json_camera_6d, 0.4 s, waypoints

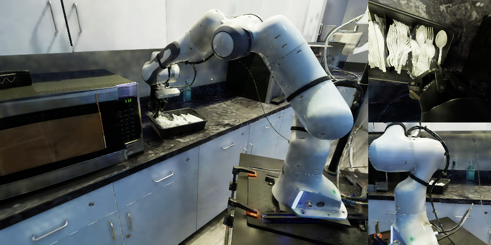R -159 -39 1084, -12 88 46, -77 21 -61, 9. Camera 511, 0 -91 -41
{"arm": {"position": [-0.159, -0.039, 1.084], "rotation": [0.632, 0.422, -0.650, -0.766, 0.213, -0.606], "gripper": 0.009}}

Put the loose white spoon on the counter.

{"arm": {"position": [-0.153, -0.048, 1.079], "rotation": [0.642, 0.405, -0.652, -0.761, 0.233, -0.605], "gripper": 0.000}}
